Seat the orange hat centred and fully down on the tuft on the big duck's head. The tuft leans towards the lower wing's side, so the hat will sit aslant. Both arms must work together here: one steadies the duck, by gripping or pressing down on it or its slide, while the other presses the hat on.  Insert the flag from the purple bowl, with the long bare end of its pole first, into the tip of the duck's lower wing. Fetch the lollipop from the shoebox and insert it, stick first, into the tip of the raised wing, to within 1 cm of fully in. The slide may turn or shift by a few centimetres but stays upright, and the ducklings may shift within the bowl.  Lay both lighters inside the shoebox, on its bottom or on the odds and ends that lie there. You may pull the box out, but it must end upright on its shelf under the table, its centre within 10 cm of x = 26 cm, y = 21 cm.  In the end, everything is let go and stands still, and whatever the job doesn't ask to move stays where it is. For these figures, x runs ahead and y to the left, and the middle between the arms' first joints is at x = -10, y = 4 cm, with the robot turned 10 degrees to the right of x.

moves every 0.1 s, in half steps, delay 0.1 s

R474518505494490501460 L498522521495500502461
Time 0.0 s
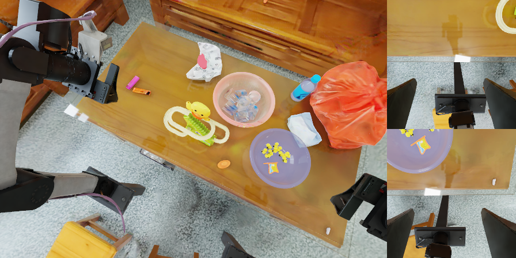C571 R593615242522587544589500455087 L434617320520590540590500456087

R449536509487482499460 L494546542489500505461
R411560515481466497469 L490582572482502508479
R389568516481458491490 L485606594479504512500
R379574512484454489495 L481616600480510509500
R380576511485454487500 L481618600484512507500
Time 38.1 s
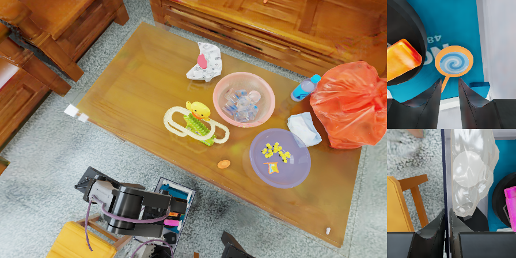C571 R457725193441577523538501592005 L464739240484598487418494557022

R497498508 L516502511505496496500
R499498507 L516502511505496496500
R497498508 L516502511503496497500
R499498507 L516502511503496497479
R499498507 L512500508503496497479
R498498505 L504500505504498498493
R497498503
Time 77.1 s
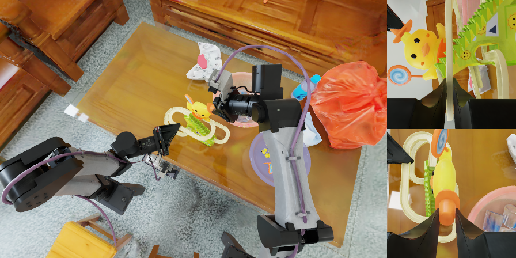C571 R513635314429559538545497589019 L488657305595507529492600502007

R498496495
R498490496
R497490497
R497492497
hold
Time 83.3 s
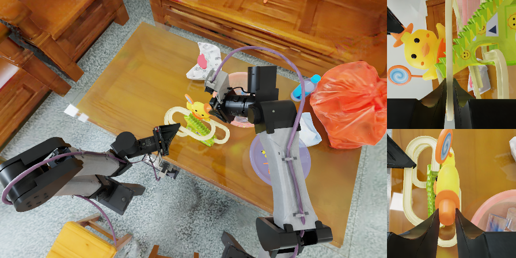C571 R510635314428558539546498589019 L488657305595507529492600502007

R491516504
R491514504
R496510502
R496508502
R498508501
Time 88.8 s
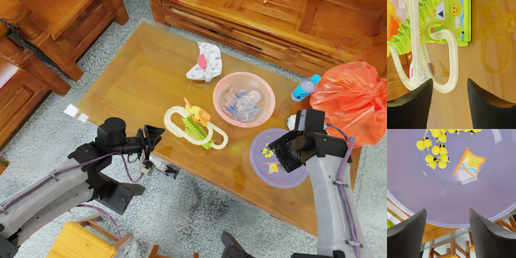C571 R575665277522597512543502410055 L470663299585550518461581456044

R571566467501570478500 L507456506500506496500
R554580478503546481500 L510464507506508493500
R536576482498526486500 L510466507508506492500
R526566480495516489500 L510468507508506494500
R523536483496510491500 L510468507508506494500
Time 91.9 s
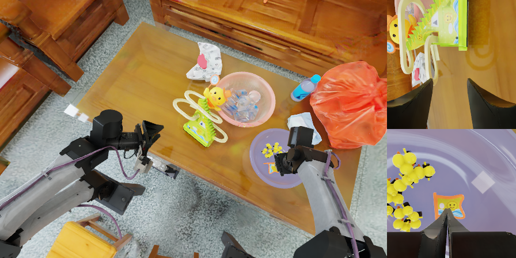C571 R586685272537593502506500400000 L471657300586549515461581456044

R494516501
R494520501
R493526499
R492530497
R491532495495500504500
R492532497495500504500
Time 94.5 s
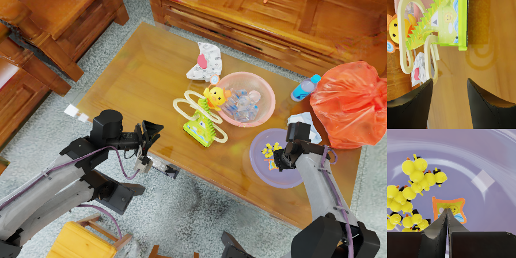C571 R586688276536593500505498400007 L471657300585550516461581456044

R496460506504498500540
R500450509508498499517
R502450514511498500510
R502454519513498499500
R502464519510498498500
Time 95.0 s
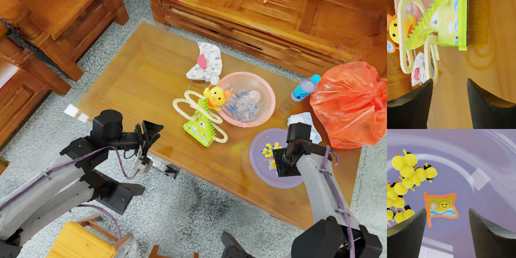C571 R586686273535594497505495400055 L471657300585550516461581456044

R500468520508498499500
R502468519508498499500
R502468519508498499500
R501472517508498499500
R500480511506498499500
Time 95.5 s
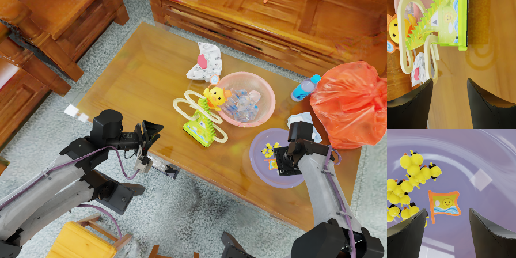C571 R586684275536593499505497400055 L471657300585550516461581456044

R498490505
hold
hold
hold
R496514502
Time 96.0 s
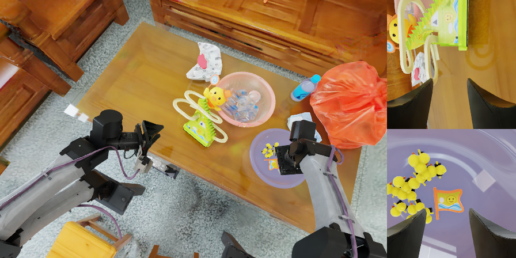C571 R586682276536593501505500400055 L471657300585550516461581456044

R496524502
R495526498
R492534492
R490542487495498502500
R488546483493498503500
R488550477488498503500
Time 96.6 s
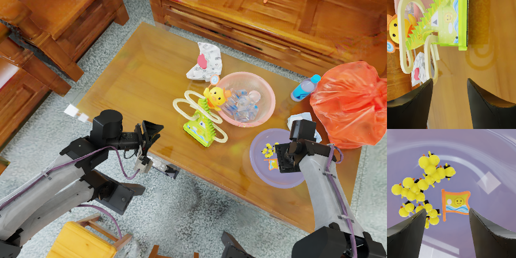C571 R587683278537593505505504400055 L471657300585550516461581456044

R490550478488498503500
R490548478488498503500
R491552475488498503500
R491556475488498503500
R491554474486500504500
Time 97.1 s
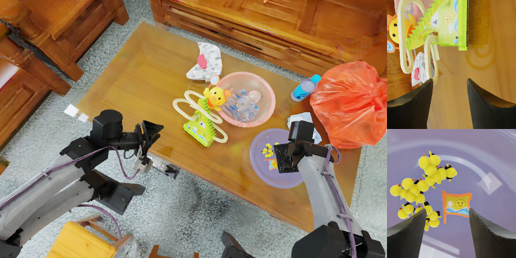C571 R586684279537593507506505400055 L471657300585550516461581456044

R491548474486500504500
R491546475486500504500
R491546475486500504500
R491546475486500504500
R491546475486500504500
R491540480488500503490
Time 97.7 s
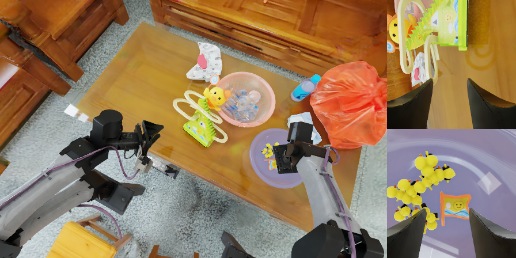C571 R586686278536593505506503400055 L471657300585550516461581456044

R494526487492500501490
R498510496498500501494
hold
hold
hold
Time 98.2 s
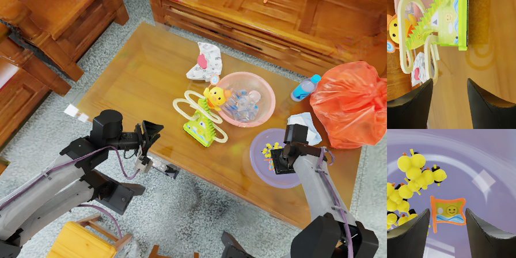C571 R585690276535593502507500400046 L471657300585550516461581456044

R499502498498500501494
R499502498498500501494
hold
hold
hold
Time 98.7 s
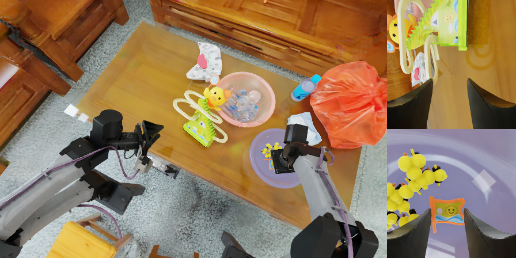C571 R585690276535594502507500400042 L471657300585550516461581456044

hold
R500502500500500500493
R500502500500500500493
R499502498500500500494
R499502498500500500504
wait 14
L512484517496504502493
L522468534491506504493
L535446555489512505500
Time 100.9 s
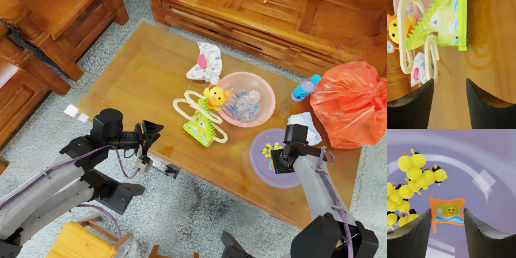C571 R585690276535594502507500400041 L471655301585551514460579454039

L541442563487514506500
L544434566490518502500
L546430565492518501500
L546444560491518500500
L547456558493516499500
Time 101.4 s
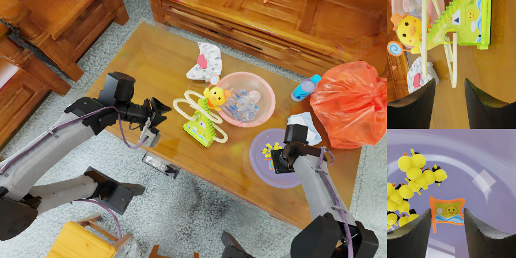C571 R585690276535594502507500400041 L479644314581559502451569446037

L544484551495514498500
L544502544497510497500
L539520535499508498500
L538530527499506498500
L536530523
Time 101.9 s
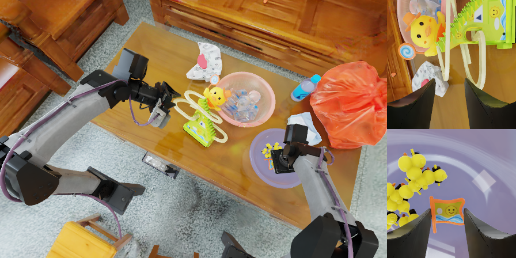C571 R585690276535594502507500400041 L487642324580559496448567446037

L537528519
L528520509
L517512504
L512506501
L512504501
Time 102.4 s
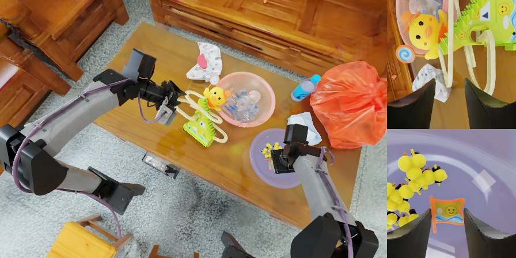C571 R585690276535594502507500400041 L491646327581559495448567447037

L511504500
L511504500
L508506499
L504504500
hold
hold
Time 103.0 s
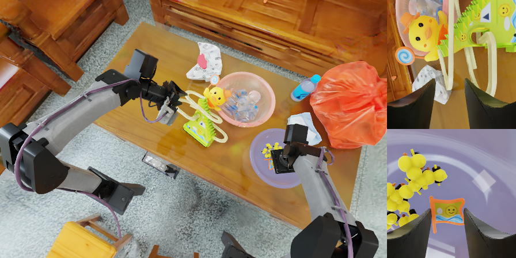C571 R585690276535594502507500400041 L492646328581559495448567447037

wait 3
L511508500501502497492
L522518499502504495492
L526530495498506496495
L525546487496506500500
L520548485493504503500
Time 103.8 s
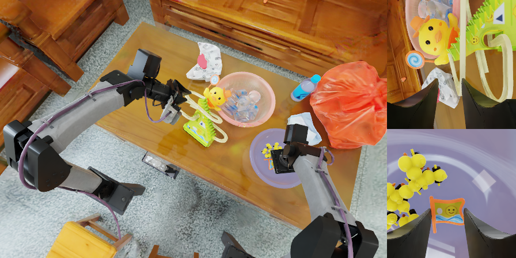C571 R585690276535594502507500400041 L497646330583555496450572452029

L512546482493502503500
L508546483492502506500
L506546484492500506500
L507546486492500506500
L506546489492498508500
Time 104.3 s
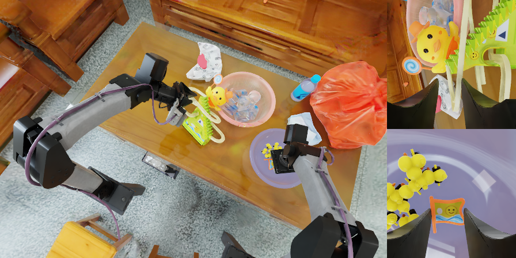C571 R585690276535594502507500400041 L501648329584554494450573454029

L499546487491498508500
L495544489491498508500
L493544488491498510500
L493546488491498510500
L493544488493500510500
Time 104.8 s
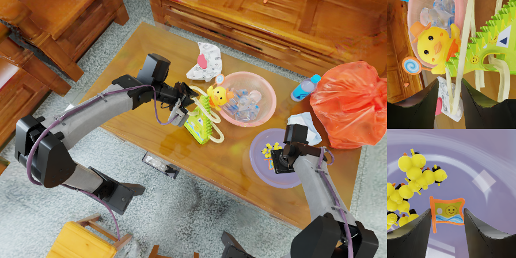C571 R585690276535594502507500400041 L502648329585553494451574454029

L493544488493500510500
L493544488493498510471
L492520497498498505471
L488506499497496503488
L489506496495498504494
L489506496495498504494
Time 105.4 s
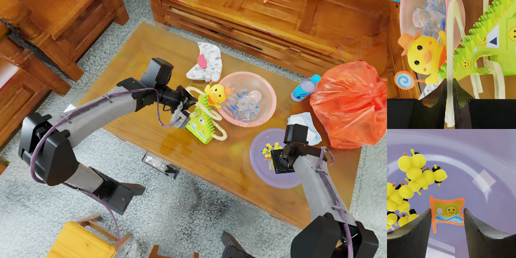C571 R585690276535594502507500400041 L503653328584555493449572454007

L489506496497498503494
L491506500
L493506499
L493506499
L496506500
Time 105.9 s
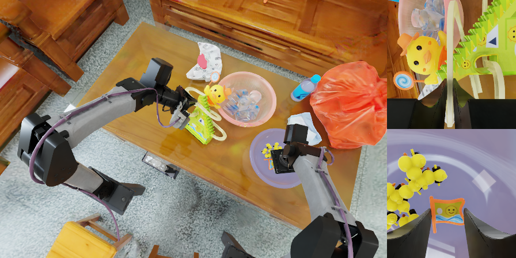C571 R585690276535594502507500400041 L503653327583555493448572453007

L497506499
L497504499
L497506499
L498504501
L499504498
L500504500
L498504501
L498504501
L500504500
L500504500
L500504500
L497500497501500497494
L496498491505500496494
L491496484508500492494
L488496483510500489494
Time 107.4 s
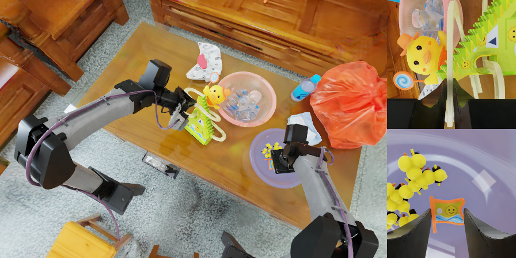C571 R585690276535594502507500400041 L502652326584554494449573454007

L486494482510500489494
L485496480510500489494
L485494480511500486494
L484496479511500486494
L482496479510500487494
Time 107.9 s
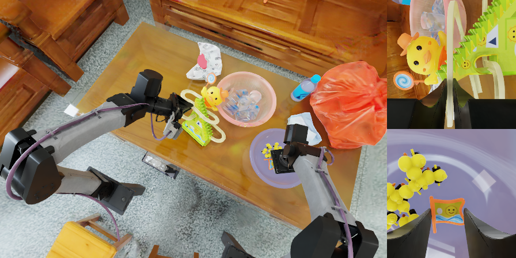C571 R585690276535594502507500400041 L498652322588548499456581462007

L483496481510502487494
L483496481510502487494
L483496481510502487494
L482496479511502486494
L482498479511502486494
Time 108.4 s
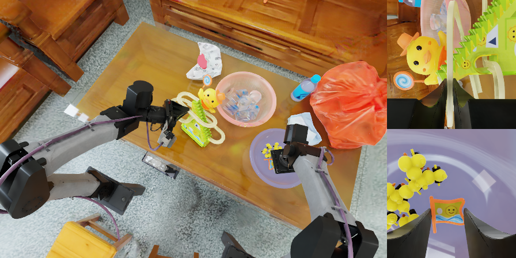C571 R585690276535594502507500400041 L495652318592540504463588471007

L482498479511502486494
L482498479511502486494
L484498479511502486494
L484500479511502486494
L484500479511502486494
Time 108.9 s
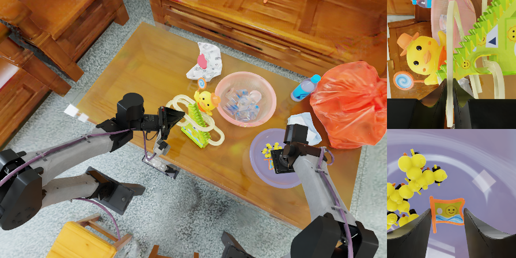C571 R585690276535594502507500400041 L491652314595532507471593479007

L484502479511502486494
L485502480510504489494
L486504482510504489494
L488502483510504489494
L487504481510504489494
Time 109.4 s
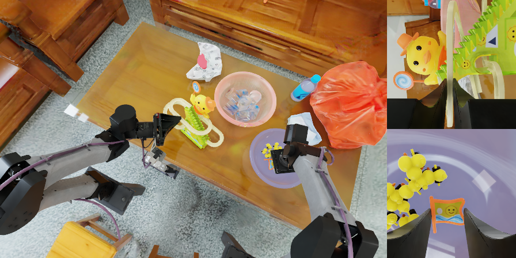C571 R585690276535594502507500400041 L488653310597522510480597488007

L488504483509504490494
L491506484509504492494
L494506487509504492494
L494506487509504492494
L500506491508504492494
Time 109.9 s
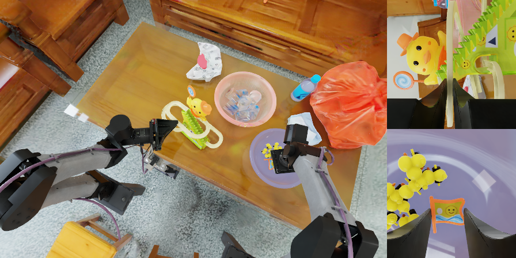C571 R585690276535594502507500400041 L485655307598514512487599496007

L504506494508504492494
L507504497507502495494
L508504499505502496494
L509502500507500495494
L513506499507500495494
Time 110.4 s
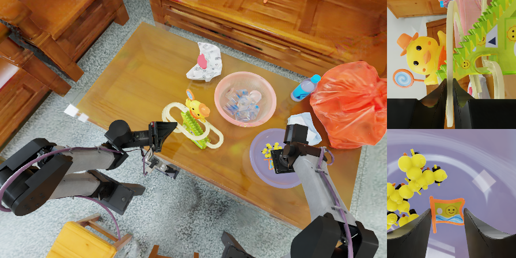C571 R585690276535594502507500400041 L485656306599509512491600501007

L516504502
L518502505
L519498509
L522496510502498499494
L523496512
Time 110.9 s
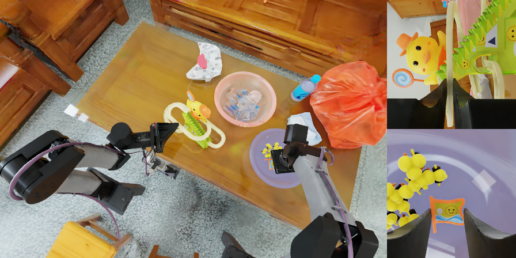C571 R585690276535593502507500400041 L486657305599506513493600503007

L521496513
L521496513
L519496513
L516496512
L516496511
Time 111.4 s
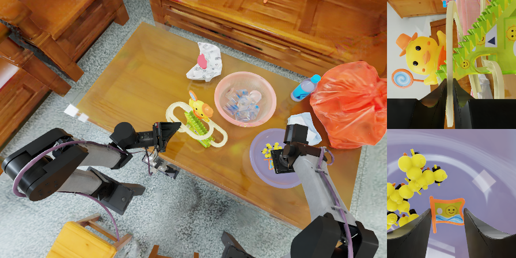C571 R585690276535593502507500400041 L488657306599506513493600503007

L513496510
L513496510
L513496510
L512496508
L510496509
L510496509
L510496509
L510496507
